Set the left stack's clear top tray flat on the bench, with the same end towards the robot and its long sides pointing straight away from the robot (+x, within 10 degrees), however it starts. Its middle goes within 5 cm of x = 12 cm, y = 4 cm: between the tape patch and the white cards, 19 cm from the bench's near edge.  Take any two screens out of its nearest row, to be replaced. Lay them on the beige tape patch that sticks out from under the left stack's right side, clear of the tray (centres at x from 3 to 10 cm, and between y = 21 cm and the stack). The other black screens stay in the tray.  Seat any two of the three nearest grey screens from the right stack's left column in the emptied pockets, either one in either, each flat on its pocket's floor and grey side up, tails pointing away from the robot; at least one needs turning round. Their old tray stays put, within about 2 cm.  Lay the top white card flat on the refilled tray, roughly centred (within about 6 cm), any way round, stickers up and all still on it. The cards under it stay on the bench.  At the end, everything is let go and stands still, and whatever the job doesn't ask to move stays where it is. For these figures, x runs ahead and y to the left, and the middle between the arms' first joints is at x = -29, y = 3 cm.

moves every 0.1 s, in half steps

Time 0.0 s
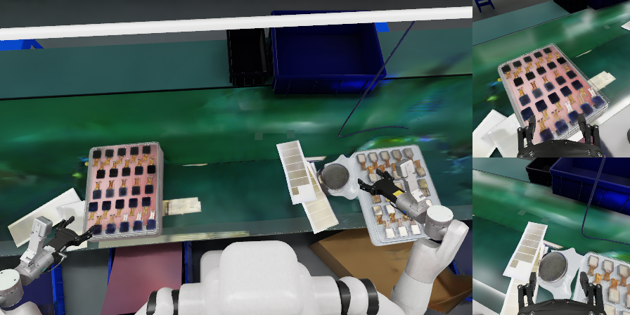C568 R610752338462559571589502545070e618756228 L371756297532559574591501459070e401723188

R494504508497502499472
R489510518496504499472
R475516533491504499482
R468520545489506497500e528480535
R471514540492504496500e527480532
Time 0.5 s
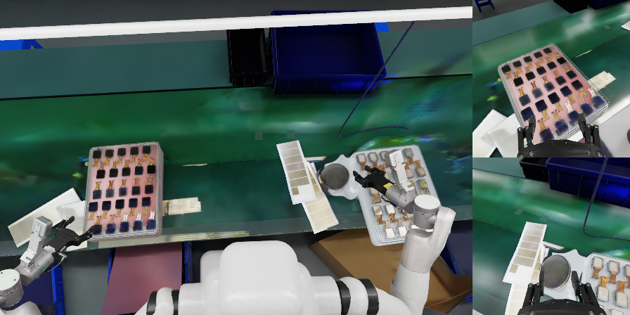C568 R605756345466564569591504541043e621754233 L371756297532559574591501459070e401723188

R481512527492502496500
R485508519495502497500
R489504518497502499500
R489510518493502498500
R488518521491504497500
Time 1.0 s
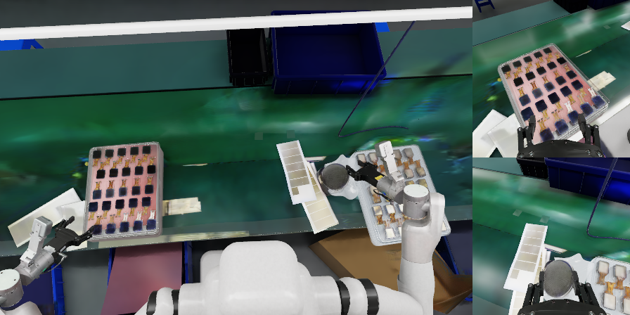C568 R600757350468567567592506539043e626748237 L371756297532559574591501459070e401723188

R487522525490504495500
R482522529490504495500
R480518536490504495500
R477516541490504495500
R474516546490506495500e518458564
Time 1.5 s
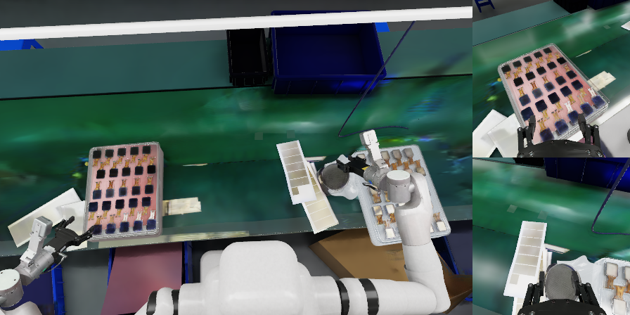C568 R594764358472575561594507534043e632738247 L371756297532559574591501459070e401723188

R471516549490506495500e511464568
R474514550490506495500
R470512553492506496500
R460516561493506498500
R452522563491508499500e472500586
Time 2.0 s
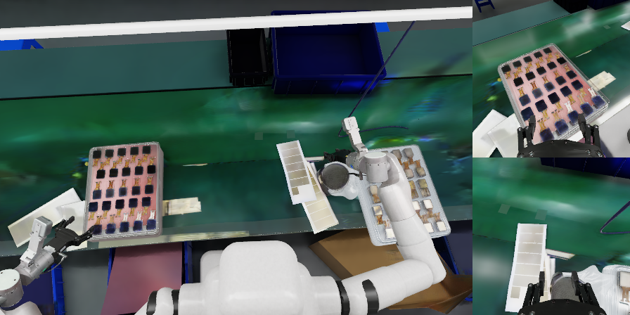C568 R586773370479582553596507526043e630736265 L371756297532559574591501459070e401723188

R443532572489508499500
R433542581489508499500
R418556580490506503500
R414562575492506502500
R417570570492506502500e426506577
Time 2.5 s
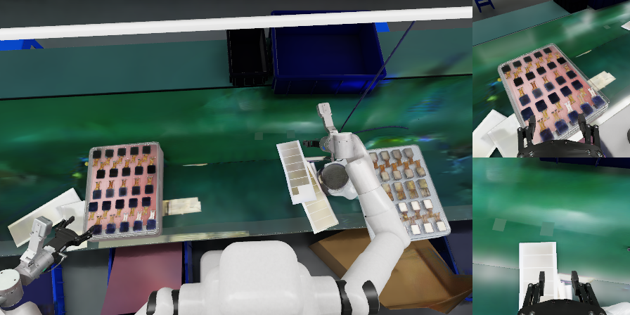C568 R570788388483587546598509518043e613742287 L371756297532559574591501459070e401723188

R416574568491504505500e425492576
R434570558489502497500
R442568549487502491500
R456566526481496487500
R471560509478492484500e419460556
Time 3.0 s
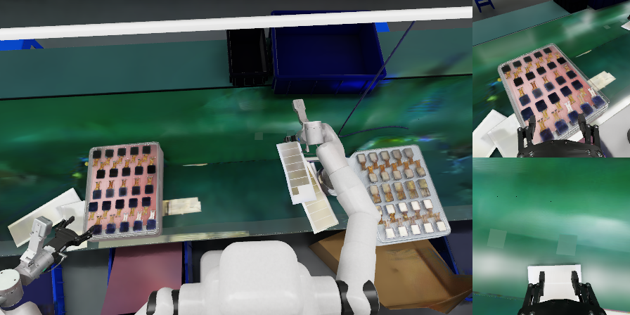C568 R556808398489593534598506517043e593739303 L371756297532559574591501459070e401723188

R487538506485494486500e442460541
R496516508492496488500
R498504507496498495500
hold
hold
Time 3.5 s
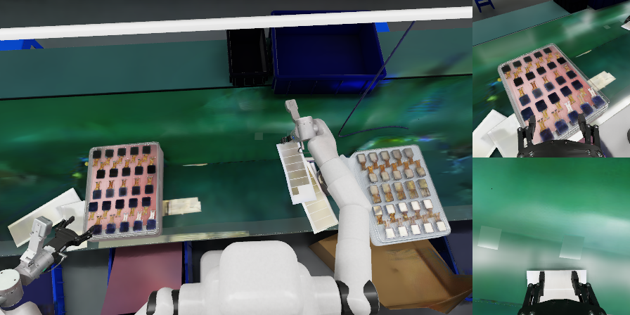C568 R555812399494596528598501520043e585734308 L371756297532559574591501459070e401723188

hold
hold
R499500503502500499500
R500502506504500501500
R498504507504500501500
R500506506504500501500
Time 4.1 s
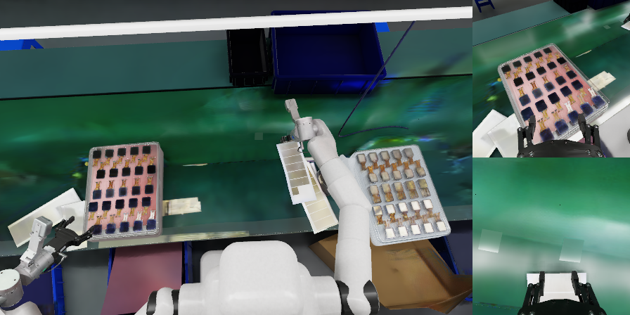C568 R555812401493595531598501520043e585734308 L371756297532559574591501459070e401723188

R499506504
R499506503504500501500e511490501
R499504504506500500500e513490500
R507500508506500498500
R501500510506500500500
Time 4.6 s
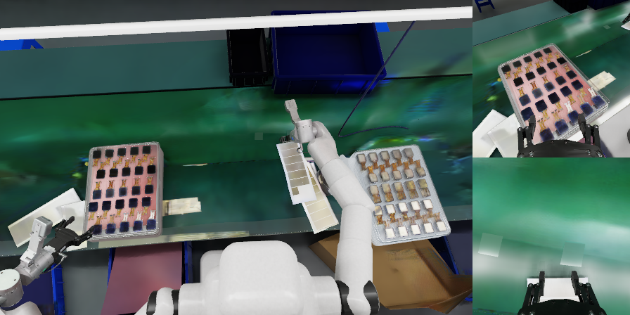C568 R554813402493594535598500520043e587734308 L371756297532559574591501459070e401723188

R500502506
R499504504503500501500
R497504505505500503500
R500506506504500501500
R499508504504500501500e506494500
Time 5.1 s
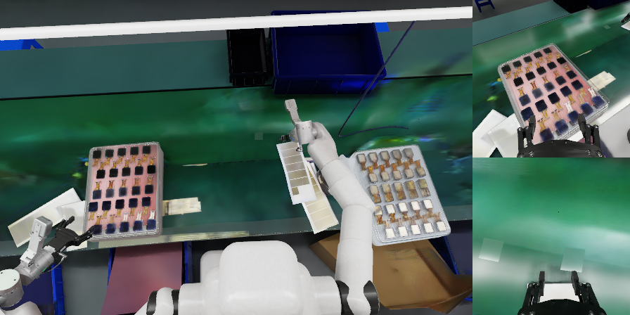C568 R553814404491592538598501520043e588734308 L371756297532559574591501459070e401723188

R499504504e506492500
R505502503
R503502503
R503506501
R500506500
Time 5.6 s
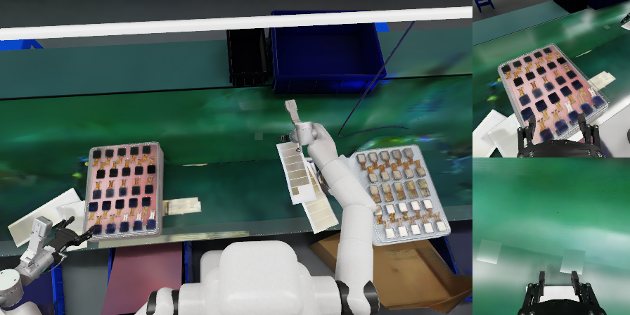C568 R554815405492592539598500520043e588733308 L371756297532559574591501459070e401723188

R497506499
R500508500
R502510499
R501510497
R499510498
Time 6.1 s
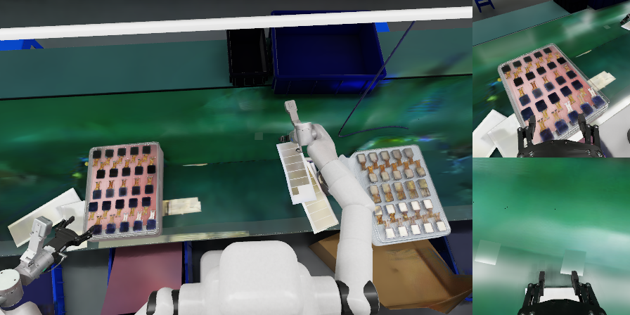C568 R554816405492592539598500520043e587734308 L371756297532559574591501459070e401723188

R499510498
R499508498
R499508498
R499510498
R499510498
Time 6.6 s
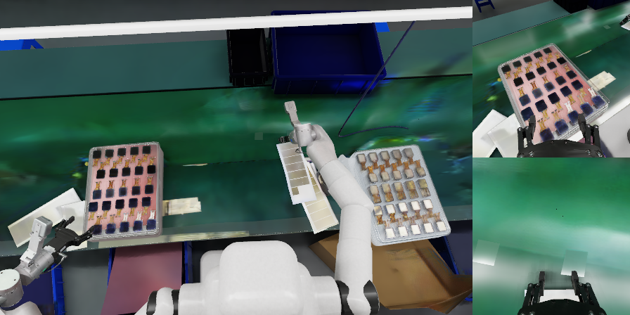C568 R553817405491591540598500520043e586734308 L371756297532559574591501459070e401723188

R499510498e501494502
R500500500
R500500500
hold
hold
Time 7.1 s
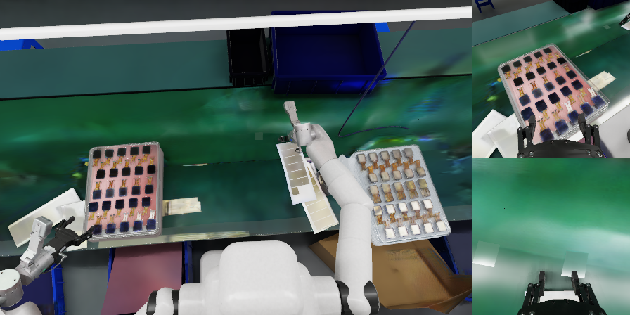C568 R553817405492592539598500520043e586733309 L371756297532559574591501459070e400723189

hold
hold
R501502491 L496508508496498499460
R504502484498502501500 L490514516494494500460
R513502469487504498500 L482530529487490498460
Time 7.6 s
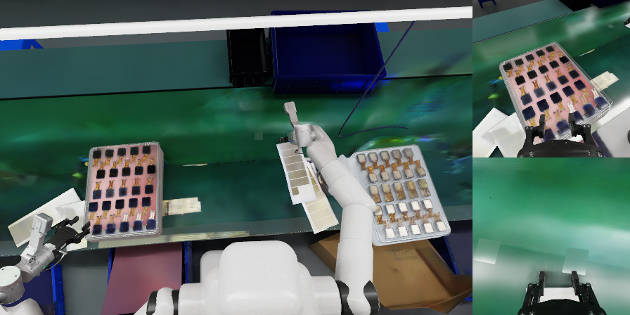C568 R553817403492592538598501519043e587733308 L369758299530562573593499463033e399723190

R520504456476506497500 L476542539480486496479
R521502447480508498500 L474548546478486496491e465506549
R500500500500500500500 L500500500500500500500
R500500500500500500500 L500500500500500500500
R499500484493504498500 L488512502494494500500
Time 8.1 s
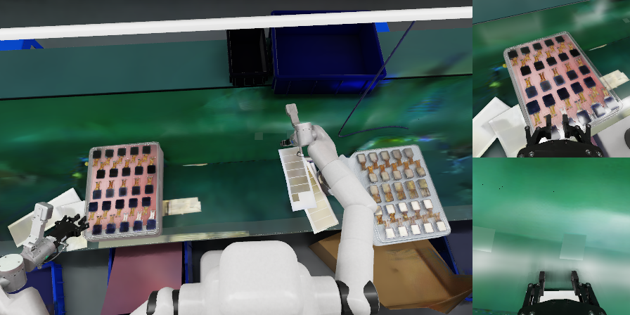C568 R555817398494595531599500517043e588733308 L366764304526568569595494470018e395723195

R499500490 L500508508
hold
hold
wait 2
R505500496496500499500 L494510508496496499500
R506500492491500499500 L488518516493494498500
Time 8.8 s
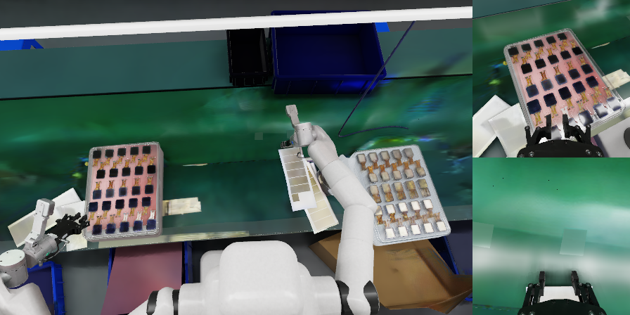C568 R556817396495596528599500516043e589733308 L365766305525570567596493472018e394723198

R507498483494502500500 L483532533487490498500
R504498474 L474542546480486498500
R508502464 L475544554480486496500
R510504459e547498481 L473544554480484496500e468496573
R518504457498506501500e550494478 L472546553478484496500e471492576
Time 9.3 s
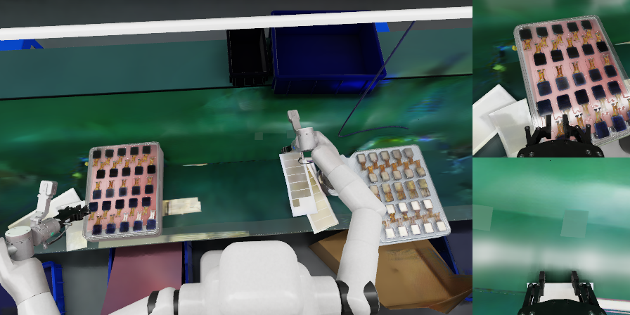C568 R557817388494596526599502514043e596734304 L358777316519580556598486487018e386720212

R531500457499512496500 L472544557480484498500
R528500456500512494500 L471544555479484498500
R521500452501510489500 L470546551478484496500
R512500459500508492500 L471544549479484498500
R505500467 L469544543479486500500
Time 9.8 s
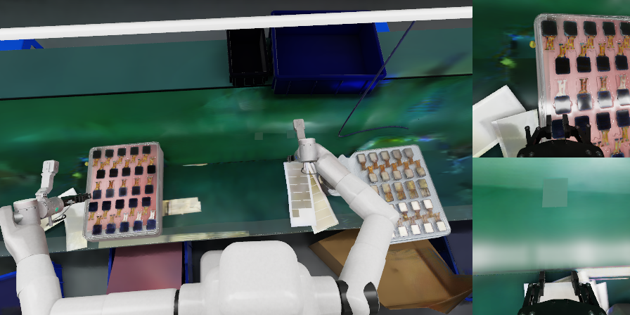C568 R562817378503597526600496505043e605735299 L351788330515589544598481505018e382712235

R506498477 L477534528484490501500
R507500481501502502500 L482524516488494502500
R505500482 L491512505494498500500
R506500479501502502500 L496506501
R502500480500502508500
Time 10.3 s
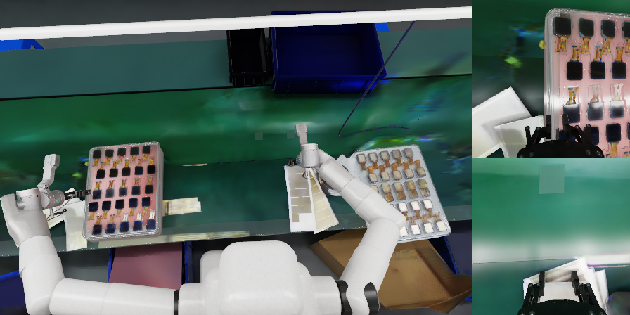C568 R563817373501596526600498504043e610735295 L348792333513592538598482510018e382709246

R503500482500502513500
R507502481499500509500
R506502477
R501502470499500498500
R501502462499500496500
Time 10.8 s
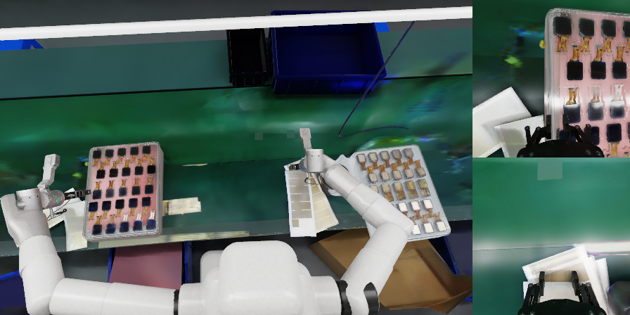C568 R563816367497597526600502503043e614735291 L348792333513592538598482510018e382709246

R501502470
R502502479
R502492493
R501482502
R507462508502500499500
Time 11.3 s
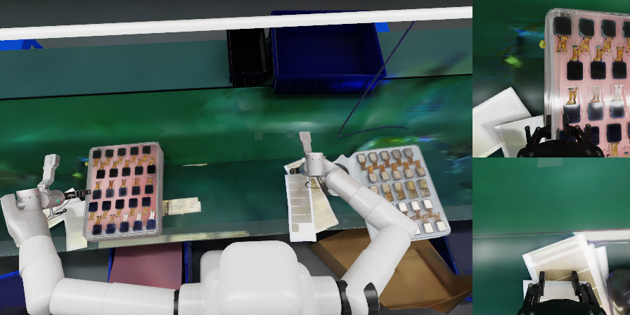C568 R564815364498597525600501503043e617733289 L348792333513592538598482510018e382709246

R510448512504500499500
R530436508508498500500
R544428501513496500500
R550436499513498500500 Le500490500
R543446497508498500500 Le500490500
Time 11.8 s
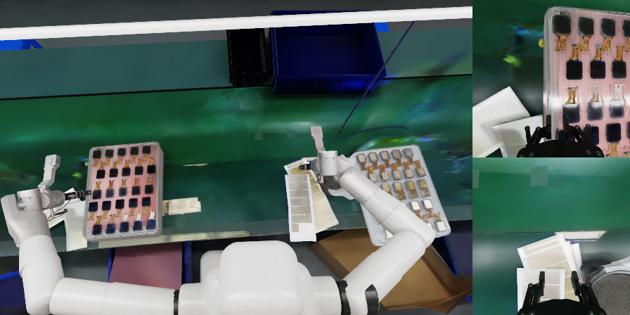C568 R572800364498595532600501505043e624727284 L349793333513592538598482510018e382708247

R529464497506498500500 L498496501
R517474501
R508488500
R503494501
hold
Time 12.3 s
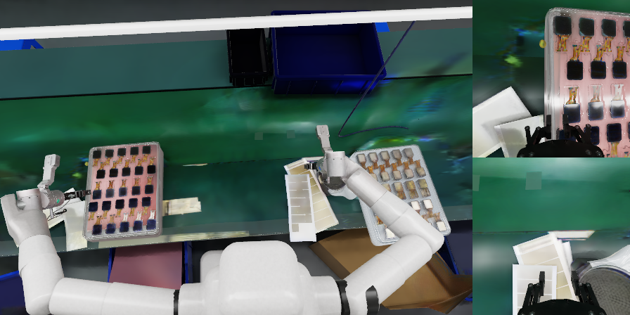C568 R575796363497594534600501506043e627724281 L348793333513592538598482510018e382708247

hold
hold
hold
hold
L500504500
L500508500
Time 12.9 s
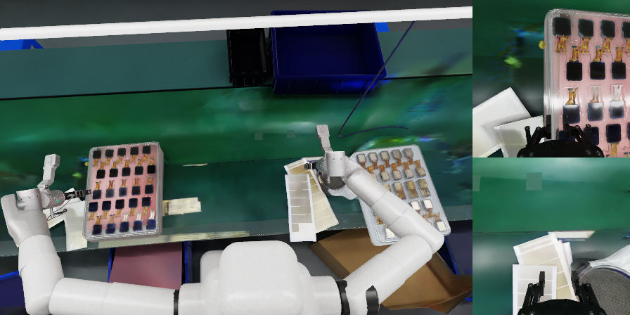C568 R575796364497594534600501506043e627724281 L348793333513591538598482510018e382708247

L499510498
L499512498
L499512498
L499512498
L499512498
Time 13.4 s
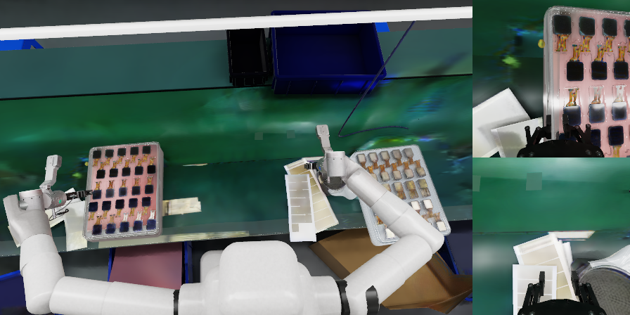C568 R575796364497594534600501506043e627724281 L349795334513591539598482510018e382708248

L499512496
L497512497
L497512499
L499512498
L499512496
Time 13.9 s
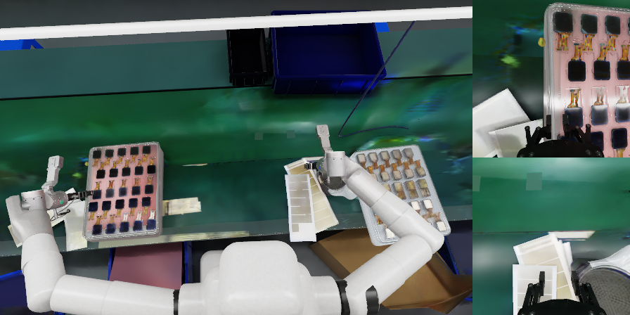C568 R575796364497594534600501506043e627724281 L349797334513591538598482510018e383708249

L499512496
L499510496
L499508496
L497508499e503490510
L497508499e503488510
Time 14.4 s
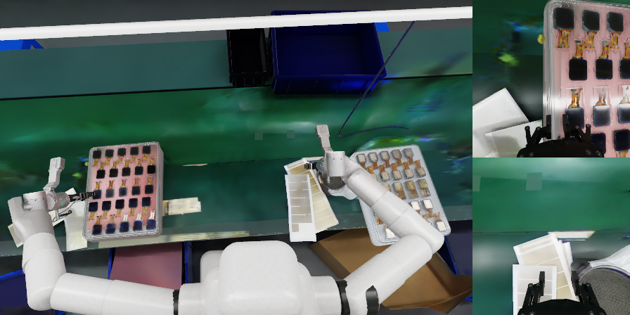C568 R575796364497594534600501506043e627724281 L349800333514591538598481510018e383708250

L495506497
L498504501
L497506499
L497508497
L497508497
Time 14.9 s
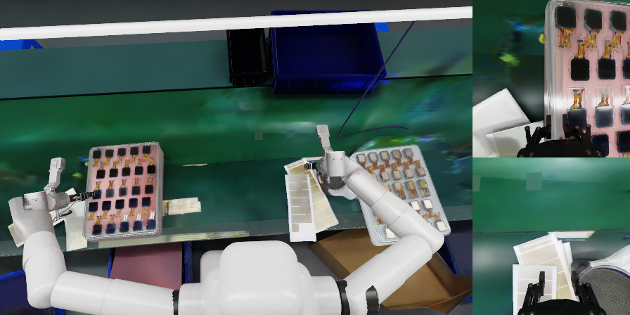C568 R575796364497594534600501506043e627724281 L349801333513591538598482510018e383707251

L499508498
L499508498
L500500500
hold
hold
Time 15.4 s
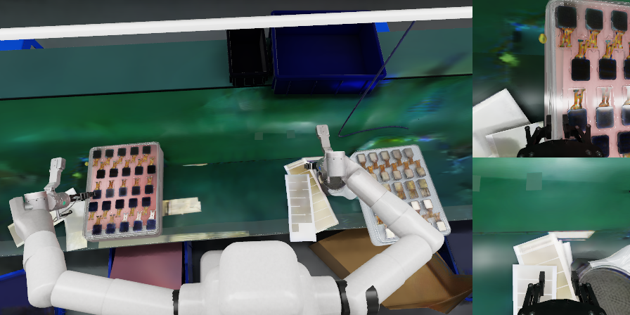C568 R575796364497594534600501506043e627724281 L349801334513591538598482510018e383707251

hold
hold
L500502500500500500482
L500502500500500500482
L500500500502500499492
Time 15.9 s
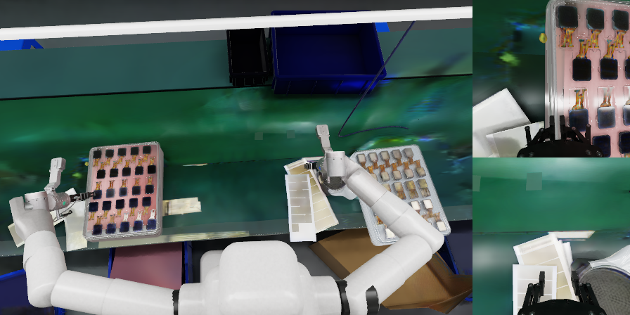C568 R575796364497594534600501506043e627724281 L349801333513592538598482510008e383707251

L500500500502500499493
L500500500500500500493
L500500500499500498493
L500494500
L500490500
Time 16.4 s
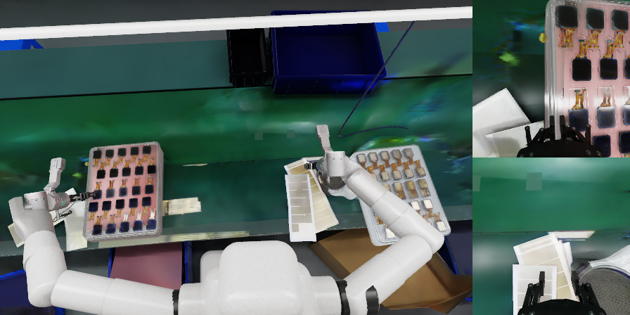C568 R575796364497594534600501506043e627724281 L349801333513592538598482510008e383707251

L501478502
L503468503
L502466506
L502468508
L502476506
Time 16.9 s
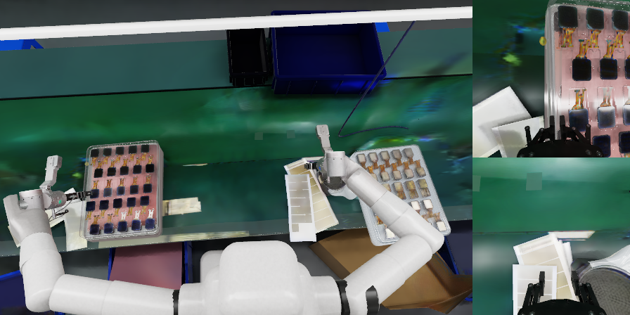C568 R575796364497594534600501506043e627724281 L348795333513592537598482510008e383706249

L504482505
L503490503
L501492504
L501494504
L501496504
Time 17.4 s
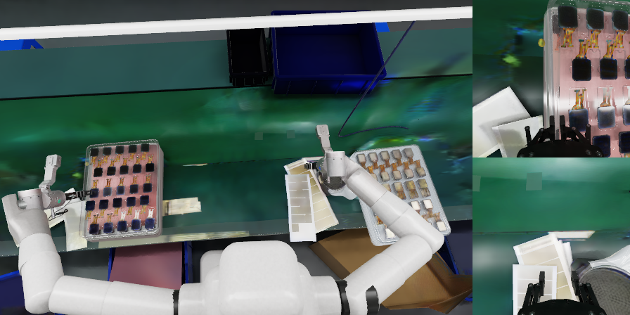C568 R575796364497594534600501506043e627724281 L349794333513592538598482510008e383706248

L501496504
L501496504
L501496504
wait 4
Le498500494
L501498502503496501493e499500490
L503500501503494501493e497500484
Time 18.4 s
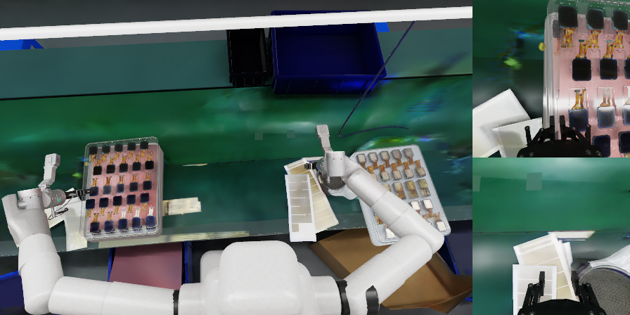C568 R575796364497594534600501506043e627724281 L349793334512591539598482512008e382706247

L506498500503492501493e498500480
L511494507505490503493e497500476
L517494507504488501493e497504471
L527494506504488499493e497508470
L537498505504488499493e496512468
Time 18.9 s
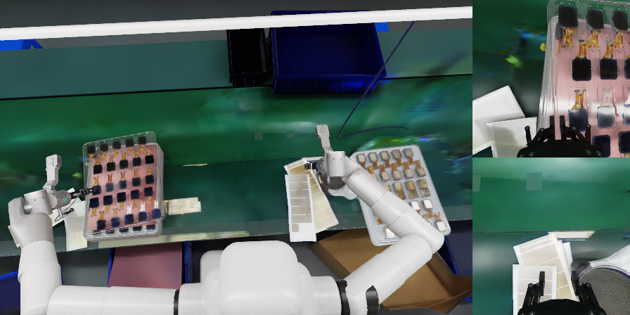C568 R575796364497594534600501506043e627724281 L352792335507590542596483521008e382707241

L550500506501490497493e498516467
L563500508501492496493e499522471
L576498508501496496493e500526473
L588498506498498494493e501528477
L598500505496502495493e501532483
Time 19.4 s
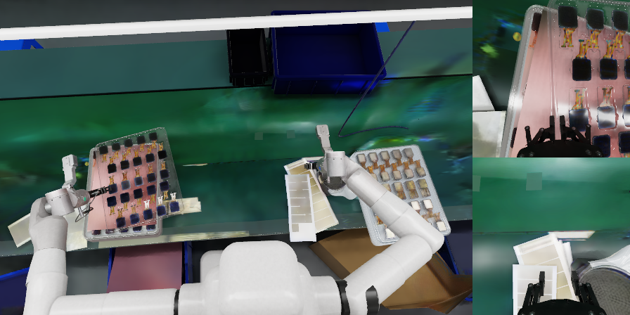C568 R575796364497594534600501506043e627724281 L369793335507591541594480528008e381713235

L604494505497508497493e502540487
L619484511499512496493e503550491
L625474520503516495493e504544501
L614472515502518499493e504536507
L607472509503520501493e505534511
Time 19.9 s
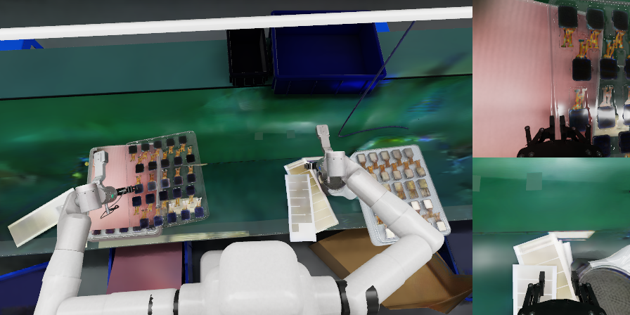C568 R575796364497594534600501506043e627724281 L396790336513592537596480518008e382722234

L600468507503522503493e506532513
L587470504503520503493e505528515
L577472505504520505493e505522515
L560474504504516505493e505518515
L545478503505512503493e504514511
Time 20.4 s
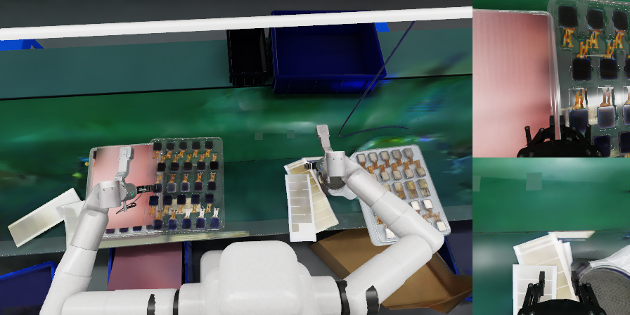C568 R575796364497594534600501506043e627724281 L414784336515592536598482503008e383727237

L526486502503508503493e502508506
L513494500e501504504
L507496502
L504498501
L504498501
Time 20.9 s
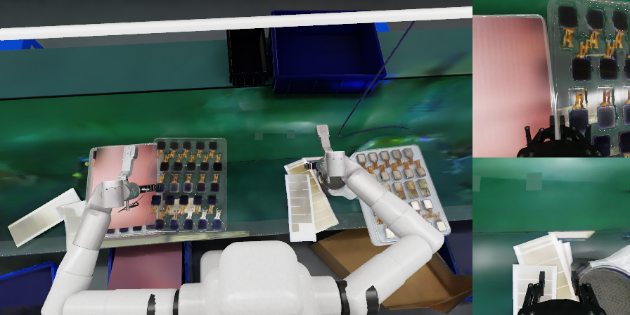C568 R575796364497594534600501506043e627724281 L416783336515592536599484501008e383728238

hold
hold
hold
hold
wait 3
L505506503
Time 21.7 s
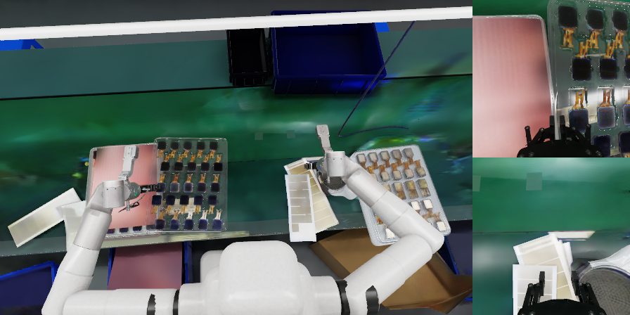C568 R575796364497594534600501506043e627724281 L417783336515592536599484500008e384729239

L510510505502498499493
L526522511501496497493e502502512
L536532514499494498493e504510520
L551542516499494498493
L565546522501494497493
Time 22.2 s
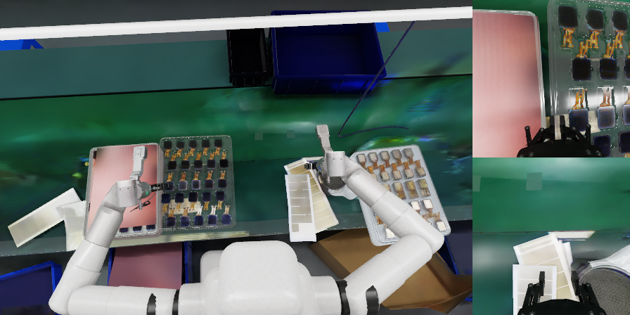C568 R575796364497594534600501506043e627724281 L425791340514592538598483506008e386734243

L581546517
L586542513
L586538509e524536537
L588538506e524530538
L583536506
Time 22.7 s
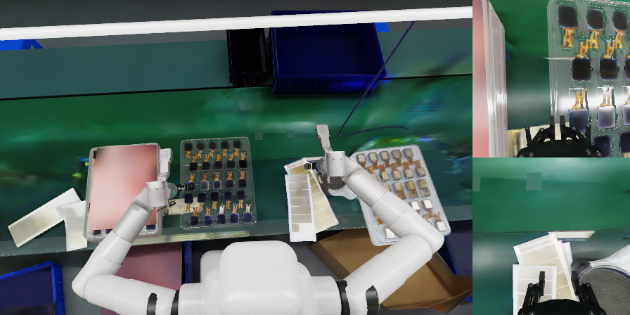C568 R575796364497594534600501506043e627724281 L445802342514592538598483506008e393746252

L586538507
L581536506
L577534505
L562528504e527516532
L551524503e517506528
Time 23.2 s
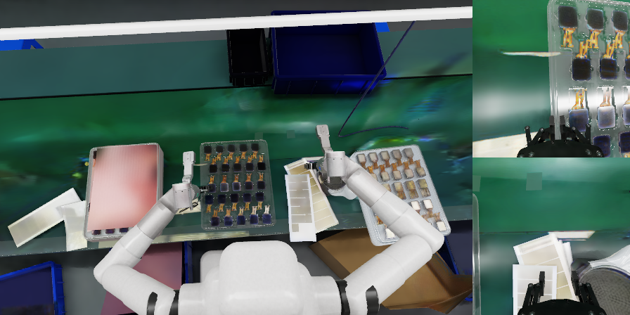C568 R575796364497594534600501506043e627724281 L464810343515591538598482506008e402756260

L529518506
L520518504
L509520501
L503522501e497494505
L499522498e494490506
